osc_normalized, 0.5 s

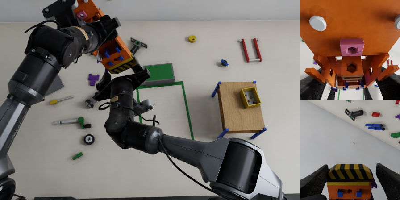R 380 75 223, 94 6 -34, -21 88 -42, 89. L 419 126 328, 67 -17 -72, 21 -89 40, 80. Camera 3 3 850, 41 -1 -91, -2 -100 0

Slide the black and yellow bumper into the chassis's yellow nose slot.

[-0.021, 0.060, -0.040, 0.019, 0.013, 0.013, -0.78, 0.002, 0.010, -0.001, 0.000, 0.000, 0.000, 0.23]
